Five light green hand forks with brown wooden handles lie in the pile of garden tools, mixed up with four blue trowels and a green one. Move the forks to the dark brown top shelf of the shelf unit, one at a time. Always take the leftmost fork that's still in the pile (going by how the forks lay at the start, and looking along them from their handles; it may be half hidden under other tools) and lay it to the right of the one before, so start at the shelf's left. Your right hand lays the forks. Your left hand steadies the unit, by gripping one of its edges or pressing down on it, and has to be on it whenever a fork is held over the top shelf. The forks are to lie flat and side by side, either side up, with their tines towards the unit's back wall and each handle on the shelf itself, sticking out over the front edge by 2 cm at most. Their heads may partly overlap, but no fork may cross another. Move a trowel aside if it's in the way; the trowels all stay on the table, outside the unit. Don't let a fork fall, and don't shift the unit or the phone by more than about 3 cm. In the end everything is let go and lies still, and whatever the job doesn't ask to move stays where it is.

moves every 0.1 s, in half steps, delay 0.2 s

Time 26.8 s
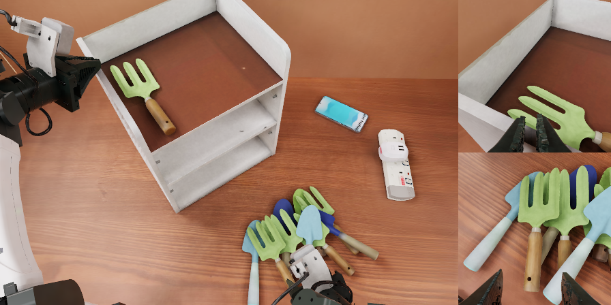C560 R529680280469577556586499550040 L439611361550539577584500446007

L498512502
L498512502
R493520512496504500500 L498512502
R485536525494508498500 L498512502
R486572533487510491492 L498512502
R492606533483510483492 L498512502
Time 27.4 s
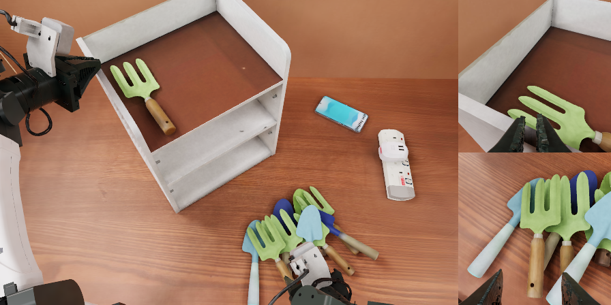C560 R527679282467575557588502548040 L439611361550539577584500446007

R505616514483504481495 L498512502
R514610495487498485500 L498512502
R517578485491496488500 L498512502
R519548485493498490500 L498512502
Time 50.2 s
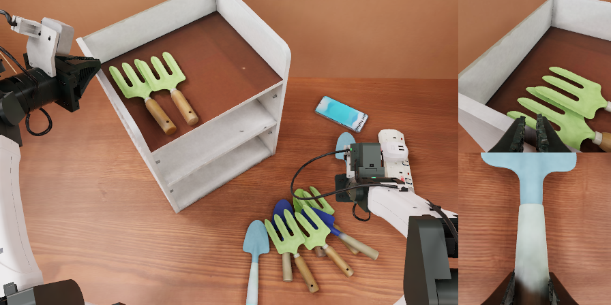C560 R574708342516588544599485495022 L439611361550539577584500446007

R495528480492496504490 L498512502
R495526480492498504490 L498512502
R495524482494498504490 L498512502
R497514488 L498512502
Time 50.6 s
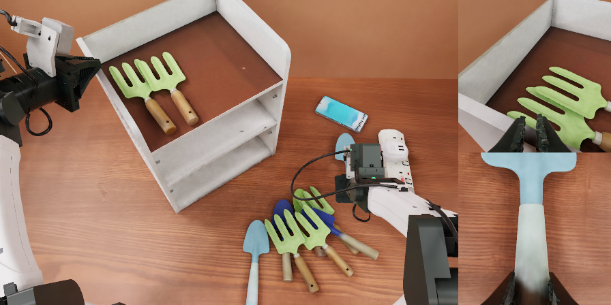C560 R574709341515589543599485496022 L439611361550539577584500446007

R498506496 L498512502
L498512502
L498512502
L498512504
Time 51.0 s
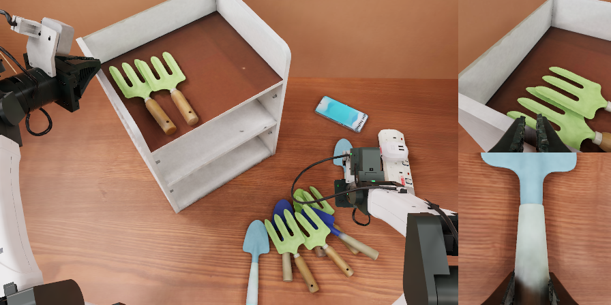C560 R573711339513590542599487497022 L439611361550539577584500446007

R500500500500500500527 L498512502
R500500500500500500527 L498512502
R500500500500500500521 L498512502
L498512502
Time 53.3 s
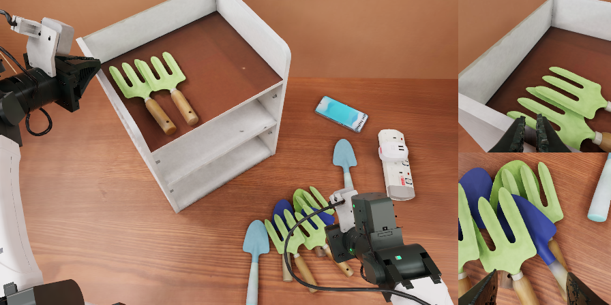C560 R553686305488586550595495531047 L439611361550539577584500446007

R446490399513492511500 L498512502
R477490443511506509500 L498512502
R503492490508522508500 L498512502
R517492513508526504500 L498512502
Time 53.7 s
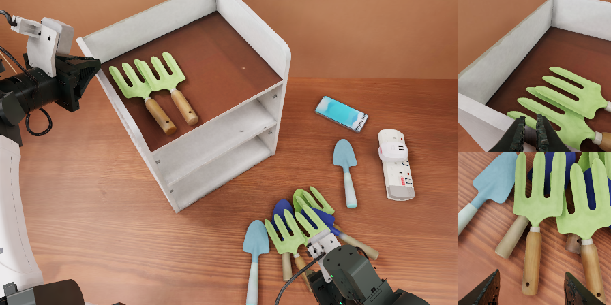C560 R539685284471583548586500552044 L439611361550539577584500446007

R515494509506518502500 L498512502
R510496507506512500500 L498512502
R510496507506510500500 L498512504
R508498506504506500500 L498512502
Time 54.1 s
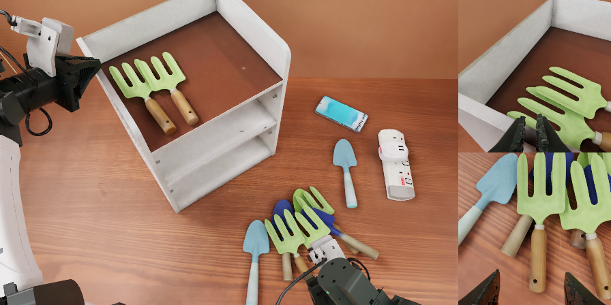C560 R539685284473581551589501545044 L439611361550539577584500446007

R506498504 L498512502
L498512502
L498512502
L498512502
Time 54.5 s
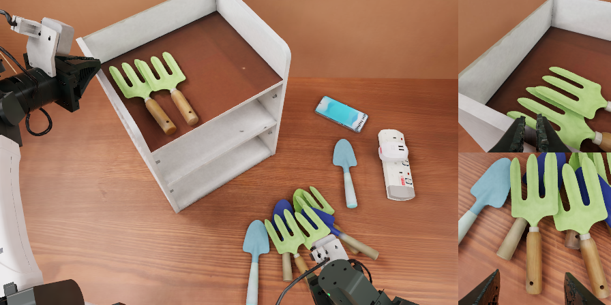C560 R540684285475580554591500542044 L439611361550539577584500446007

L498512504
R496520506500500500495 L498512502
R493540514500500500495 L498512502
R491564521500500500493 L498512504
R491578523498498498495 L498512502
R493580510496496496500 L498512502
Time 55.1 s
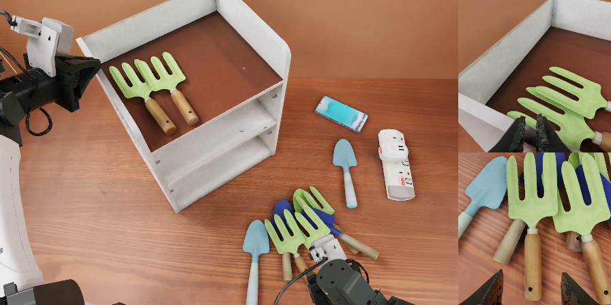C560 R540688286475579555591500541038 L439611361550539577584500446007

R494574498494492496500 L498512502
R494544494496492498500 L498512502
R494520494496494500500 L498512502
R492502498498494502500 L498512502
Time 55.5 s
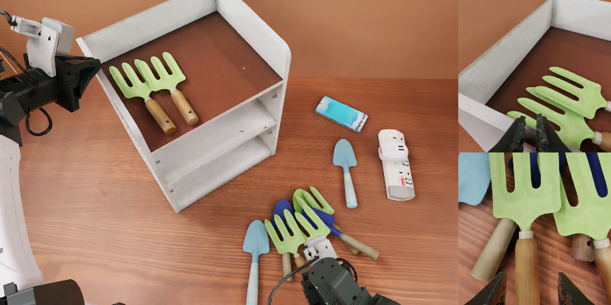C560 R540701289477580555592499540035 L439611361550539577584500446007

R490500501498494502500 L498512502
R490500501498494502500 L498512502
R490500501498494502500 L498512502
R492500498 L498512502
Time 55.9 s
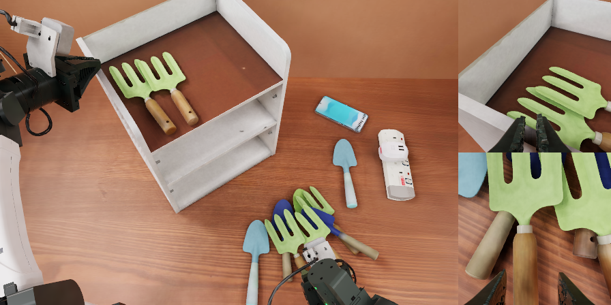C560 R540702289477581555592498540035 L439611361550539577584500446007

R494498500 L498512502
R496498500 L498512502
L498512502
L498512502
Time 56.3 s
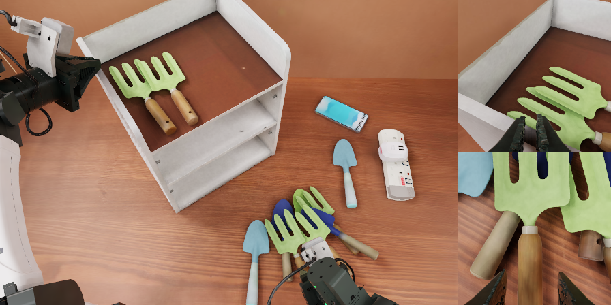C560 R539703288476581553591499542035 L439611361550539577584500446007

L498512504
L498512502
L498512502
L498512502
L498512502
L498512502
L498512502
L498512502
L498512504
L498512504
L498512502
L498512502
R498508500 L498512502
R498520500 L498512502
R502534498 L498512502
R510548491496502496500 L498512504
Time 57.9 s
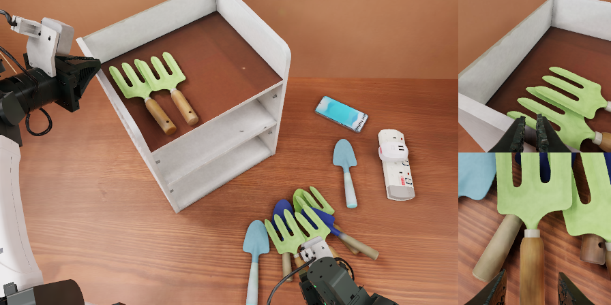C560 R538702289474580554591500542035 L439611361550539577584500446007

R513550487496502494500 L498512502
R513546487496502494500 L498512502
R511538489496502496500 L498512502
R511532489496502494500 L498512502
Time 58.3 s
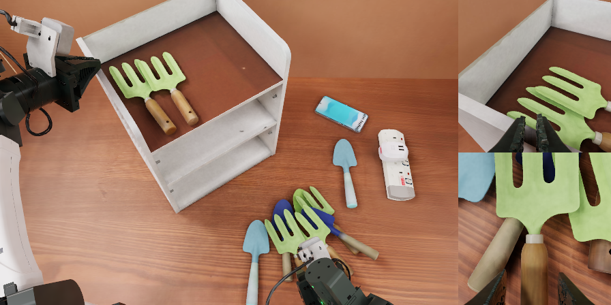C560 R537706290473579555590501543035 L439611361550539577584500446007

R511526489496502496500 L498512504
R511520489496502496500 L498512502
R512518491 L498512502
R512516491 L498512502
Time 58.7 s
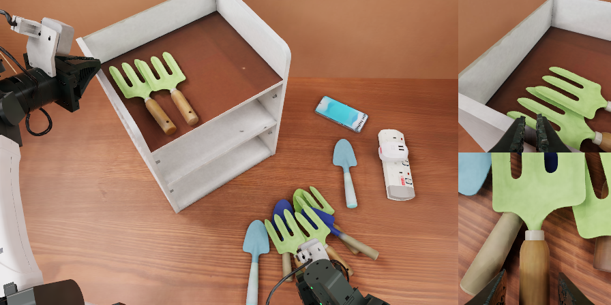C560 R537708290474579555590500543035 L439611361550539577584500446007

R512516491 L498512504
R508512494 L498512504
R504508496 L498512502
R504504498 L498512502
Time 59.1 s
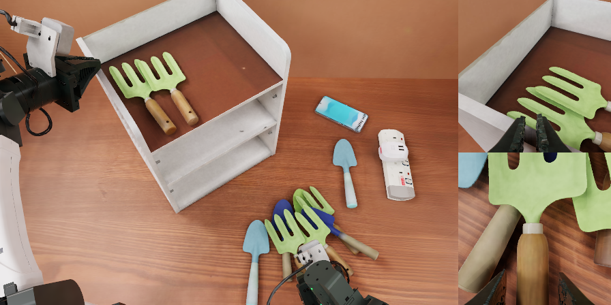C560 R538710289475580554590500543035 L439611361550539577584500446007

L498512502
L498512502
L498512502
R500500500500500498465 L498512504
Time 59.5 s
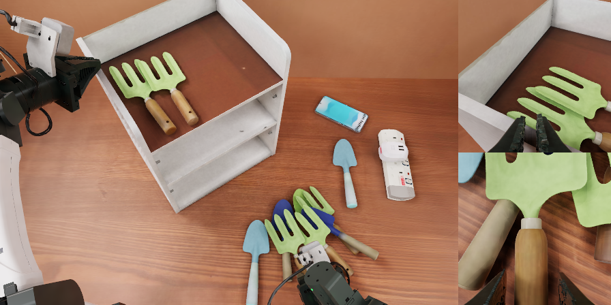C560 R538710289475580554591500542035 L439611361550539577584500446007

R500500500500500498465 L498512502
R502500500500502500480 L498512502
R502500500500502500480 L498512502
R502500500500502498480 L498512502
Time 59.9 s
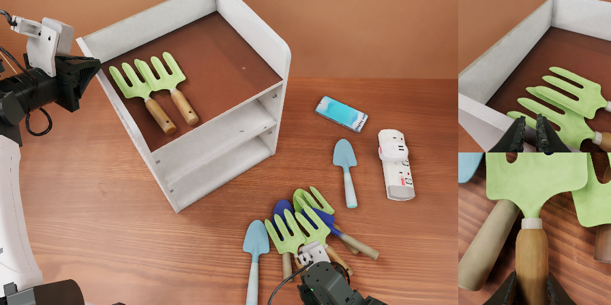C560 R538710289475580554591500542020 L439611361550539577584500446007

R502486500 L498512502
R500470500 L498512502
R496440504 L498512502
R492416506 L498512502
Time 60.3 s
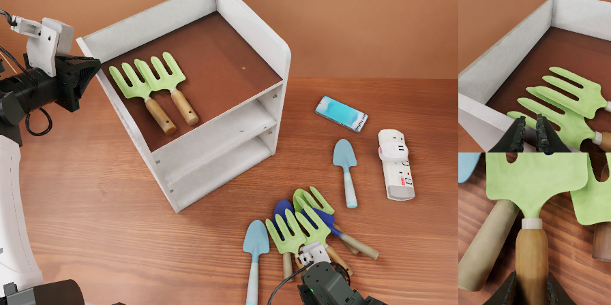C560 R539710289476581554591500541020 L439611361550539577584500446007

R483390515509498510490 L498512502
R477376521513498511490 L498512504
R479408519511498511490 L498512502
R483442515509498510490 L498512502
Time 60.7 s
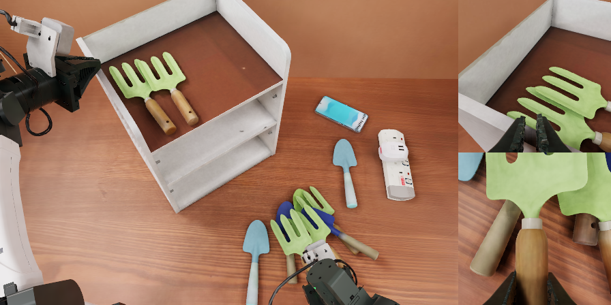C560 R541701286480584551591497541020 L439611361550539577584500446007

R488468509506498506490 L498512504
R488472509506498506490 L498512504
R487470511506498508490 L498512502
R489470511506498508490 L498512502
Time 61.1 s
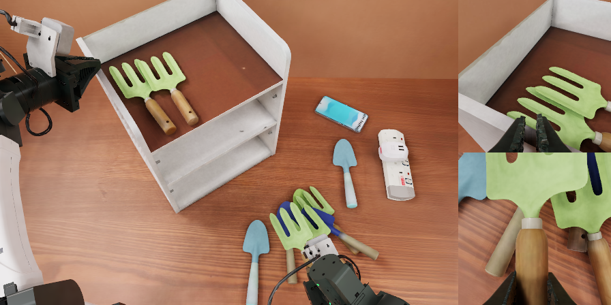C560 R540696287479583552591498541020 L439611361550539577584500446007

R488476509506498506490 L498512502
R492486504 L498512502
R496494500 L498512504
R496496500 L498512502
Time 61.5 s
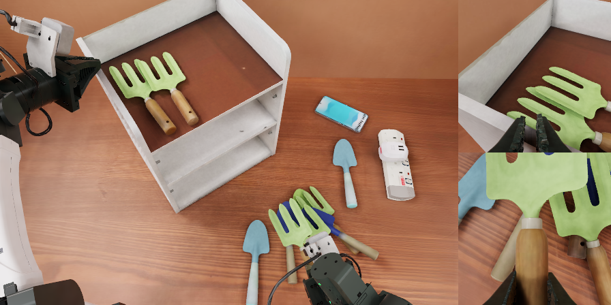C560 R539693288477581554591499541020 L439611361550539577584500446007

L498512502
L498512502
L498512502
R491478511500498504490 L498512502
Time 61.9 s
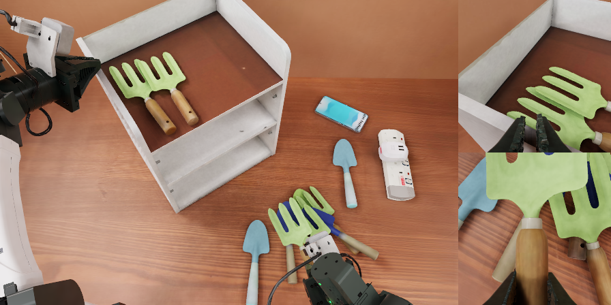C560 R539692289476581554591500541020 L439611361550539577584500446007

R481456521498498508490 L498512502
R464424536499496516490 L498512502
R457408545497494520490 L498512502
R449396549495492522490 L498512502
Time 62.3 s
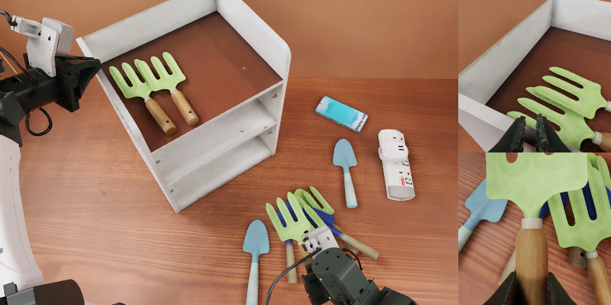C560 R537686291473579555591502541020 L439611361550539577584500446007

R445394549495490524490 L498512504
R443396546493488524490 L498512504
R445398545493488524490 L498512502
R445396545494488526490 L498512502
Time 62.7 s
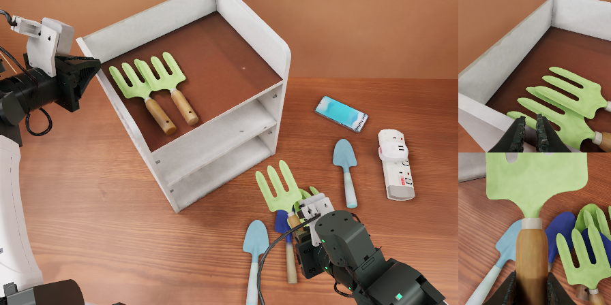C560 R529667301464575556590512542020 L439611361550539577584500446007

R447396545494490526490 L498512502
R445392545496490526490 L498512504
R445394547494490526490 L498512504
R443398553494492528490 L498512502
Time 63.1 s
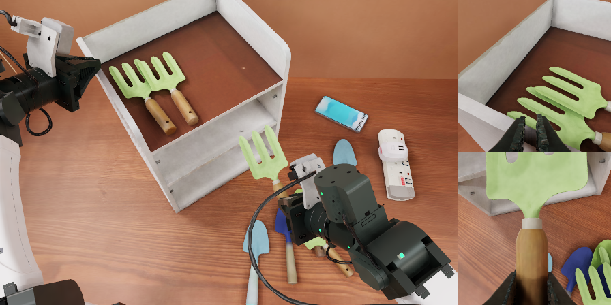C560 R521648310453570554586523545020 L439611361550539577584500446007

R441404558492494531490 L498512502
R436420568490494527490 L498512502
R433434578489494523490 L498512504
R427458592489496515490 L498512502
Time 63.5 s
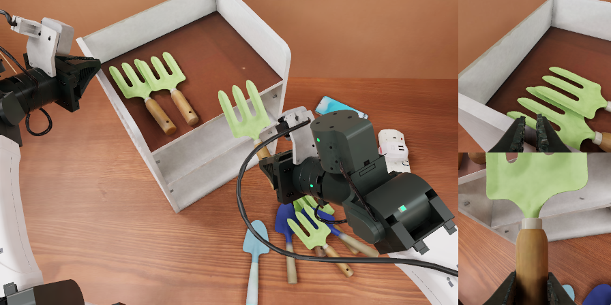C560 R511629321443562553581533549020 L439611361550539577584500446007

R426476601490498509490 L498512502
R424492607490500505490 L498512502
R424500609492500502490 L498512502
R430516598492498502490 L498512502
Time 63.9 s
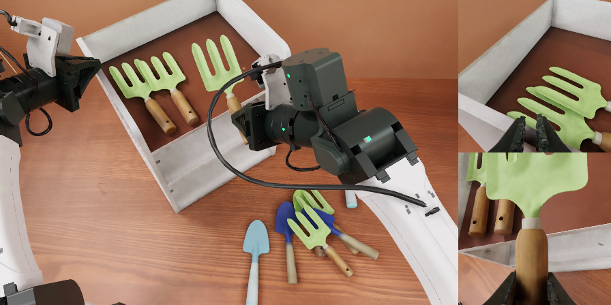C560 R499619338438559552578539549020 L439611361550539577584500446007

R435528588492498500490 L498512504
R453544559488496499490 L498512502
R466552538486494497490 L498512502
R481540515488494497490 L498512504
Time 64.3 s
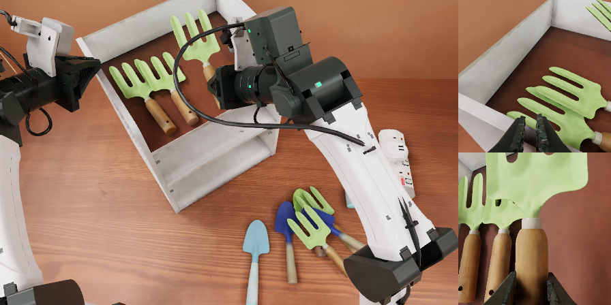C560 R489620355438560551578540548020 L439611361550539577584500446007

R486522507492496500490 L498512502
R490512501496496502490 L498512502
R492512498496496502490 L498512502
R492516496494496500490 L498512504
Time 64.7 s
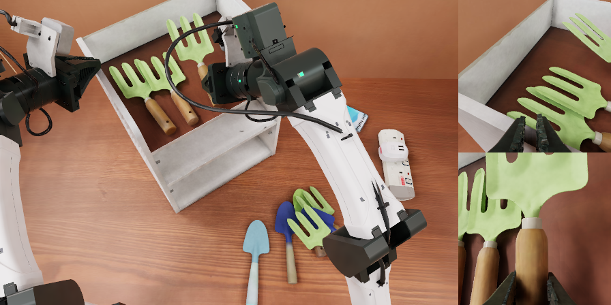C560 R486624359439563548579540547020 L439611361550539577584500446007

R494518496494496500490 L498512502
R494516498494496500490 L498512502
R496518498494498500490 L498512504
R498512500 L498512502
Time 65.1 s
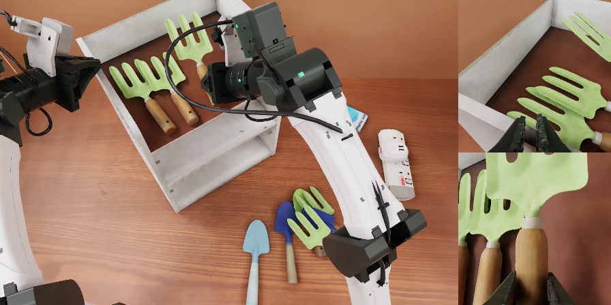C560 R486624359438563547578541548020 L439611361550539577584500446007

R500512502 L498512502
L498512502
L498512504
R502508502500500500509 L498512502
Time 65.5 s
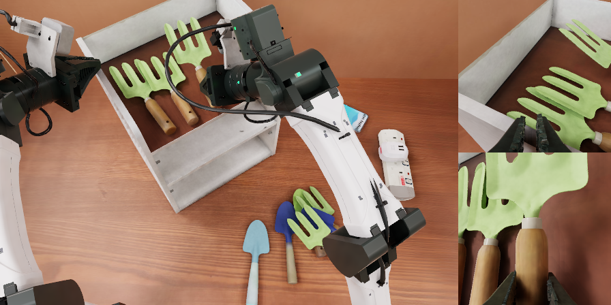C560 R485626358438564545577542548020 L439611361550539577584500446007

R502518502 L498512502
R504522498498500498500 L498512504
R510514491 L498512502
R510512493 L498512502
R510512493 L498512502
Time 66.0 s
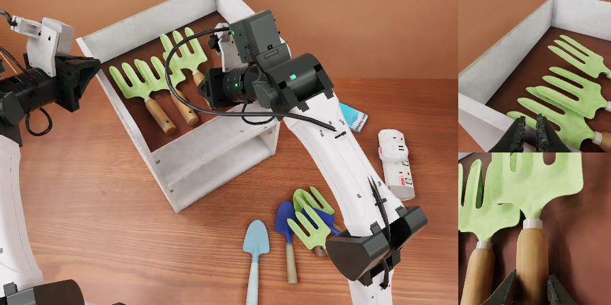C560 R484629359437563545577543548021 L439611361550539577584500446007

R510512495496500494500 L498512504
R510510495496502494500 L498512504
R510510497 L498512502
R508508500 L498512502
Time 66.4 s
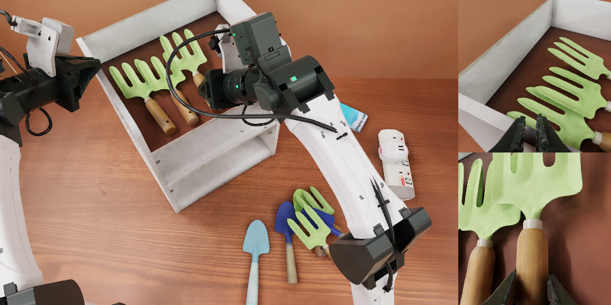C560 R484629359436563545576543548021 L439611361550539577584500446007

R508508500 L498512502
R508506500 L498512504
R506506500 L498512502
R504504500 L498512502
R504504500 L498512504
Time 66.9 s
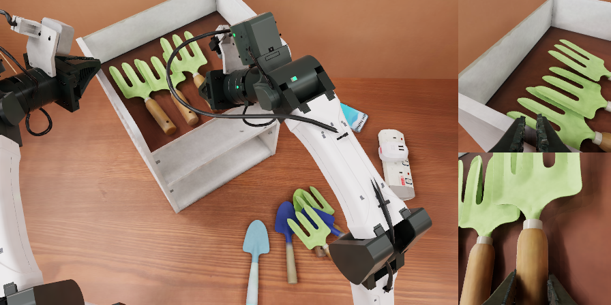C560 R484629358437563545576543548021 L439611361550539577584500446007

R502502500500500498514 L498512504
R502502502500500498513 L498512502
R502500502500500498520 L498512502
R502500504500502498514 L498512502
